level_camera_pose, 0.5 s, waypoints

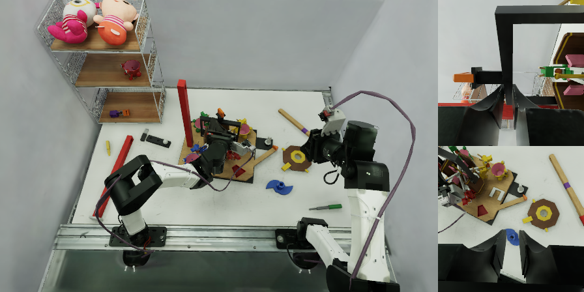R 302 658 390, -30 56 77, 95 8 30, 20. L 4 727 532, 18 0 98, 0 100 0, 13. Camera 953, 2 86 51, 100 -3 0
R575664347470556577595508530020 L501682383518500598500600500013

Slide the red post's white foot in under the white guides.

R575664347470556577595508531020 L501682381518500598500600500034
